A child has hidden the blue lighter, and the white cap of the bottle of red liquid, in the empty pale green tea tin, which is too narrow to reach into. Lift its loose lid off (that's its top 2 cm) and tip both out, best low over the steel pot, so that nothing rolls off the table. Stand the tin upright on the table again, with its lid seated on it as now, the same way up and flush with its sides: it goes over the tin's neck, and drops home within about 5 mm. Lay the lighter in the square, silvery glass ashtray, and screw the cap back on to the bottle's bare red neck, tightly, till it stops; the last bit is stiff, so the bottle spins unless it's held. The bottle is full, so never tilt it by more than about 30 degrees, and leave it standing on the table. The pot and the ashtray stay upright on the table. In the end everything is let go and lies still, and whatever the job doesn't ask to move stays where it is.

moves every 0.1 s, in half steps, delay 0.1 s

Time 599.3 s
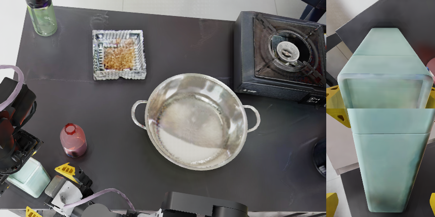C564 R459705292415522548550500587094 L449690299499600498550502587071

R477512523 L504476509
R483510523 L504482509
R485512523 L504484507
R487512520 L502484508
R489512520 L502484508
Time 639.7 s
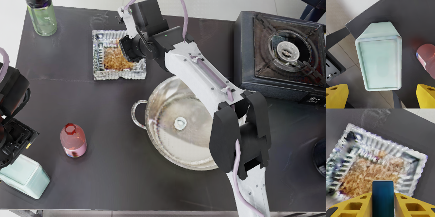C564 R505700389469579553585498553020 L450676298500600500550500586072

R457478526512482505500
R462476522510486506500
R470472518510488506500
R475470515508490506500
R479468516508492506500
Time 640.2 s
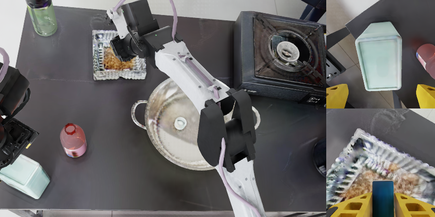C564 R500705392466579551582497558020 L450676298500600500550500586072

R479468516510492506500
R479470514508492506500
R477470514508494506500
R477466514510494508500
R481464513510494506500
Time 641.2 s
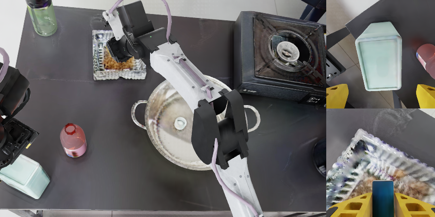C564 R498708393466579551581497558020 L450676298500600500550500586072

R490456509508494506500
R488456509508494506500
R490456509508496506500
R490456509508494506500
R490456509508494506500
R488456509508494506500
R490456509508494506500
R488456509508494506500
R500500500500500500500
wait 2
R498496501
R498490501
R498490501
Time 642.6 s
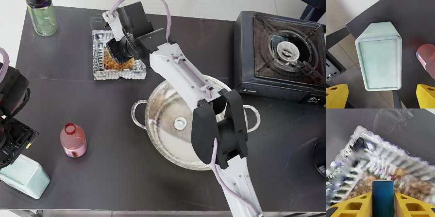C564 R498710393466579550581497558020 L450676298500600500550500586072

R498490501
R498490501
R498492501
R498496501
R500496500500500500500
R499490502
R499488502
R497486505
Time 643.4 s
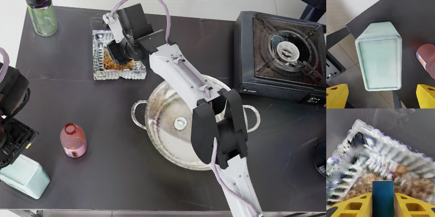C564 R498712392467580549581498558020 L450676298500600500550500586072

R497480505
R495478505
R497478505
R497478505
R498478507
R498478507
R498478507
R498478507
R498478507
R496476507
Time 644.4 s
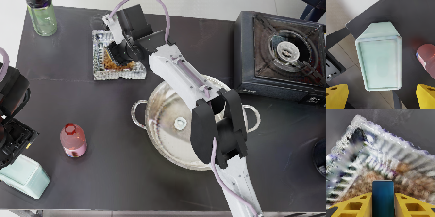C564 R498712392467581549581498559020 L450676298500600500550500586072

R496476509505500503500
R496480507
R497484505
R497484505
R497484505
R497484505
R497486505
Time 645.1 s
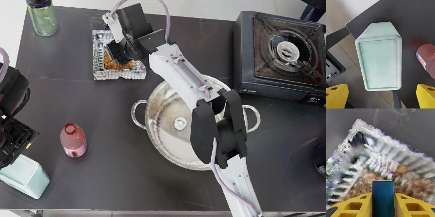C564 R498711393467580550581498559020 L450676298500600500550500586072

R499490502
R499490502
R499492502
R501492502
R499492502
R499492502
R499492502
R499492502
R499492502
R501492502
R501492502
R501492502
R501494502
R501492502
R501492502
R501492502
R501494502
R501492502
R501494502
R501494502
R501494502
R501494502
R501492502
R501492502
R501492502
R501494502
R501494502
R501494502
R501494502
R501494502
R499496502
R497500503502500501500
R493510506505498503500
R491520506507496504500
R492536500503496503500
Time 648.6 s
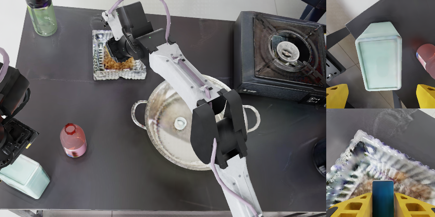C564 R496708396464576554581497558020 L450676298500600500550500586072

R497552490498494501500
R499548488
R500548485495496497500
R500542484493494498500
R500538484493494498500
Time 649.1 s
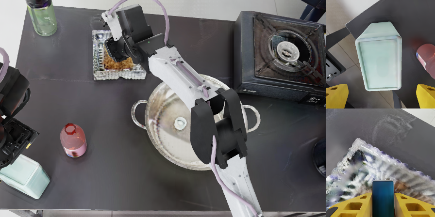C564 R496710397463574556581497558020 L450676298500600500550500586072

R500538484493496498516
R502538483493496496516
R502538483493496496510
R502538483493496496500
R502538483493496496500
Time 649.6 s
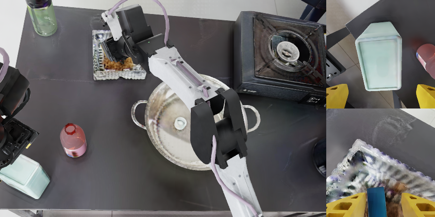C564 R496710397463574557581497558036 L450676298500600500550500586072

R502538483493496496500
R502526483493496498500
R500508485496496499500
R497466490500496500500
R496432493505496503500
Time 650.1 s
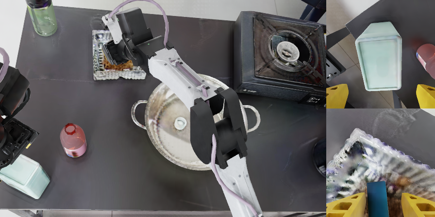C564 R497714395464576554581497558036 L450676298500600500550500586072

R505400488505498503500
R515366486508500506500
R531354475508502506500
R547362465505504503500
R559394455498508501500
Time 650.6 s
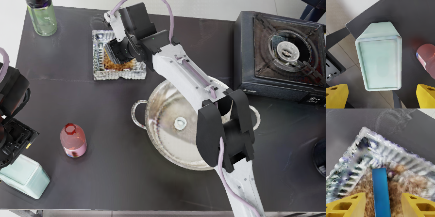C564 R500701389465578552581497559036 L450676298500600500550500586072

R563428450493510498505
R572446446489512497505
R579448446489514497500
R561446465496512499500
R559442464498512501506
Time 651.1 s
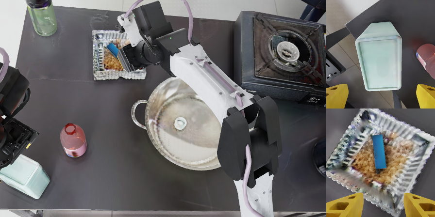C564 R511695377470584545583499556040 L450676298500600500550500586072

R561448451496512499506
R572452437493514496500
R559452457498514499500
R560454459498514499505
R563462450495514497505
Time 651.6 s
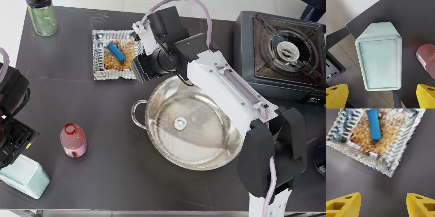C564 R519691367474588541585500553048 L450676298500600500550500586072

R572468437492514494500
R559466455497514497500
R558466454499514496505
R562472444497514497505
R571476432492514494500
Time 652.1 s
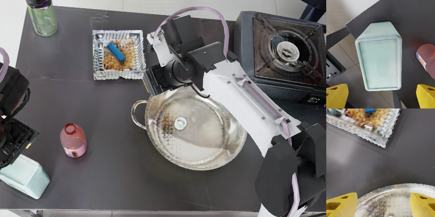C564 R529690355480592534587501549055 L450676298500600500550500586072

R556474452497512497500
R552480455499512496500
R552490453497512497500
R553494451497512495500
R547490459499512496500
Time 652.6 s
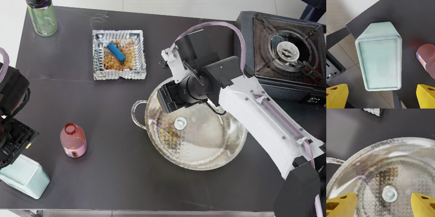C564 R537690344484594530589501546055 L450676298500600500550500586072

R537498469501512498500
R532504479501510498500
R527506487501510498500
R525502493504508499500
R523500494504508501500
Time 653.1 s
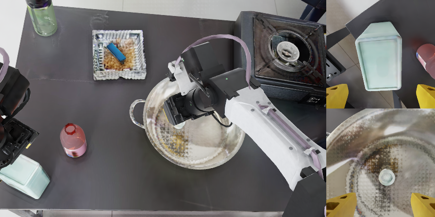C564 R540693339486595527590501544055 L450676298500600500550500586072

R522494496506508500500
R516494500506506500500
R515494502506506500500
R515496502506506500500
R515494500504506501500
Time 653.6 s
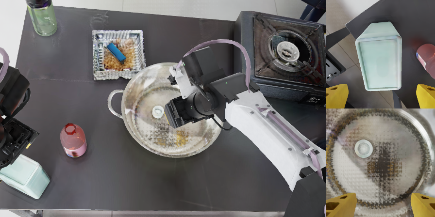C564 R541696338486595527590501544055 L450676298500600500550500586072

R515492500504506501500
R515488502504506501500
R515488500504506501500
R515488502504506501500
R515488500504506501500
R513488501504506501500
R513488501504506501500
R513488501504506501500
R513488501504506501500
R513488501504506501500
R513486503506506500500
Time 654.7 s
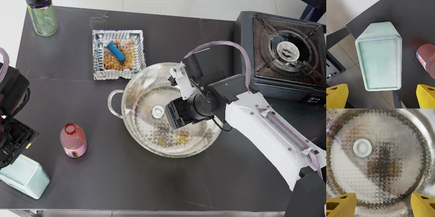C564 R542696338486595527590501543055 L450676298500600500550500586072

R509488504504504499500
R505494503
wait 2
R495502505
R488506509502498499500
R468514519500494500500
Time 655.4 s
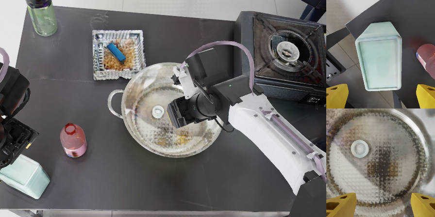C564 R543695339487595530591500541055 L450676298500600500550500586072

R453524527500490500500
R436532533499488498500
R425530538500486500500
R434530538502488499500
R445536533502490501500
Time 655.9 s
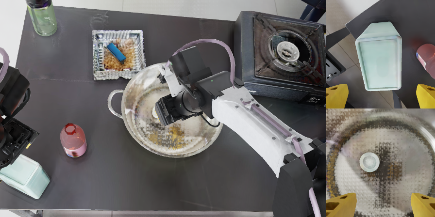C564 R534701343485595528588500547055 L450676298500600500550500586072

R462546522502494499500
R473550515
R483540507
R491548496495496497500
R494554491493496498500
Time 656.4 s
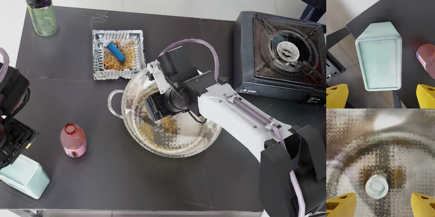C564 R530706348483593532588500548055 L450676298500600500550500586072

R495560489493496496500
R496550486493496496500
R496544486493496496500
R495542489493496496500
R495546489493496496500
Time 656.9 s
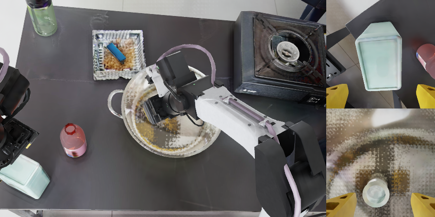C564 R529710348483593532588500548055 L450676298500600500550500586072

R496546486493496496500
R496544486493496496500
R497544488493496496500
R497540488493496496500
R496536486493496496500
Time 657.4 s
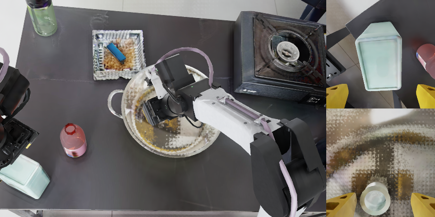C564 R529714348483594531588500548055 L450676298500600500550500586072

R497530488493496498500
R495528489495496497500
R497528488495496497500
R497528488493496496500
R497526488493496496500
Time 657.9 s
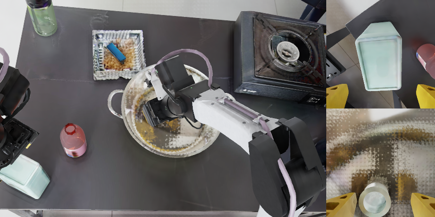C564 R530714348483594531588500548055 L450676298500600500550500586072

R495526489493496496500
R495526489493496496500
R495526489493496498500
R495524489495496497500
R495524489493496496500
R495526489493496496500
R496524491495496497500
R495524489495496497500
R495524489493496496500
R494528487493496496500
R491530488493496496500
R490534484490494494500
R487536483490494494500
R488530487490494494500
R489524489493496496500
R490520492495496497500
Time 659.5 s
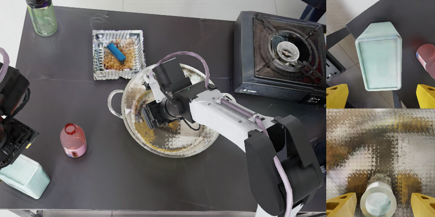C564 R529717346485595528587500549055 L450676298500600500550500586072

R488516495495496497500
R490516494495496497500
R491516496
R491516496495496497500
R489516497
R489516497
R489516497
R489514497
R489514497
R489514497
R489514497
R489514497
R489512499
R493512498
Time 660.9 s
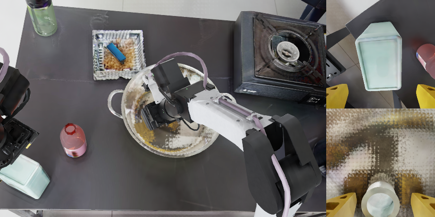C564 R528718346485595527587500549055 L450676298500600500550500586072

R497512497
R498512494
R500512494
R500512494
R500512494
R500512494
R500512494
R500512494
R500510494
R500512494498500499495
R500512494498500499495
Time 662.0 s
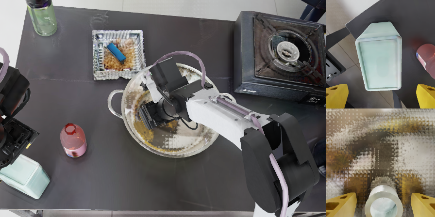C564 R528718346485595527587500550053 L450676298500600500550500586072

R503512495498500499490
R505512497498500499490
R507512496498500499490
R507512496498500499490
R509512496498502499490
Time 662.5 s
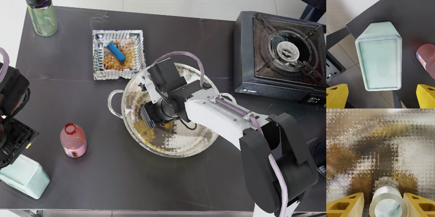C564 R527718346484595527586500550035 L450676298500600500550500586072

R509512496498502499490
R509512494498502499490
R509512494498500499490
R509512494498500499495
R509512494498500499495
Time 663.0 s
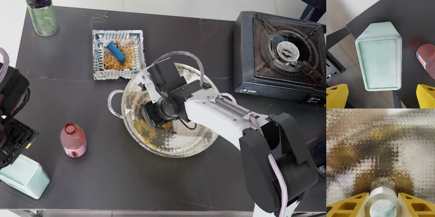C564 R527718346484595528586500550028 L450676298500600500550500586072

R509504494498502499495 L504496501506502498500
R509494494498502499505 L511490503510506497500
R509472494 L521480503521512494500
R509448496 L533470506533518491500
R504418501 L532466504539518492500
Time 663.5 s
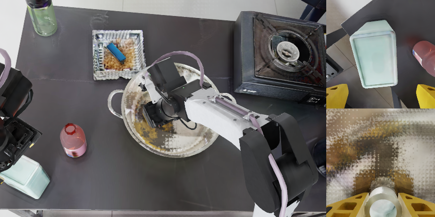C564 R528717344487596523586500550028 L454673299504599509555490583072

R499390511507500504500 L529472501536518495500
R490378525515500509500 L521482501526514497500
R486360533520502513500 L519486503524512498500
R487352528518502514500 L522486505526514497500
R489356522518502514500 L521484503528514497500
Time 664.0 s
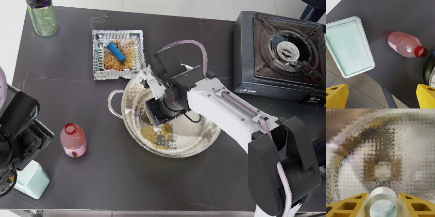C564 R529706342490598517586500551028 L460667300512595530563469571072

R487358514511506520500 L523480502534516495500
R490360503505510526500 L528478505538518494500
R486370493495514536500 L532476504540520496500
R481378484491518544500 L533478506543522497500
R484384479486522547500 L531480506543522497496
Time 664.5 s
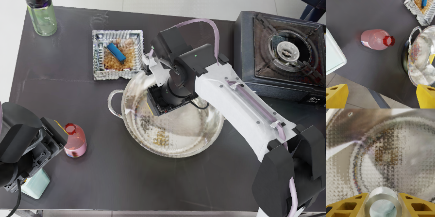C564 R527691340483598510588510547028 L469661302526581552568446550072

R483386474482524548500 L529482507543522499500
R480384472482524550500 L531484506543522499500
R478382473482522550500 L531486506544522501500
R480380470482522550500 L531488506544522501500
R479380468482522550500 L531488506544522501500
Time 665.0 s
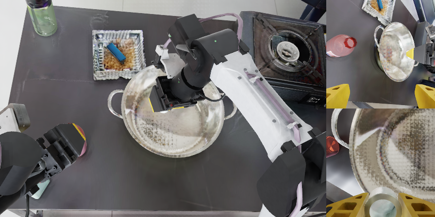C564 R526681334464593493588536529029 L478655304542558570567428519069

R481382466480522551500 L532492504544522501495
R483380465480522551500 L532494504544524503495
R483380465480524551500 L533496501544524503495
R484380463480524551500 L535498501545524505500
R483378461480522551500 L539502498543526505500
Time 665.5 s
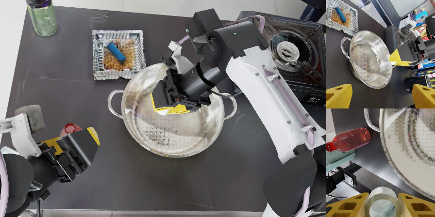C564 R523670327443580481581559507029 L487650306556530577561422486062

R486382456478522549500 L541504497543526505500
R486386456475522548500 L545506496544528503500
R489390451474522548500 L548508495545530505500
R492396448469520548500 L550516493543530507495
R492400446469520546500 L550524495541530508495
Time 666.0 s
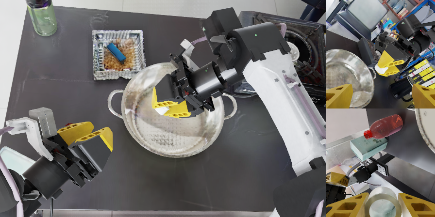C564 R520656321424561477565575485029 L495645307568498574550428452060

R496418460478516535500 L533524493527522509500
R489430459485512531500 L533524493526522512500
R486440462491510527500 L531510494530522504500
R487446460489510522500 L530510494530520502500
R485452460492506517500 L527526493521518509500
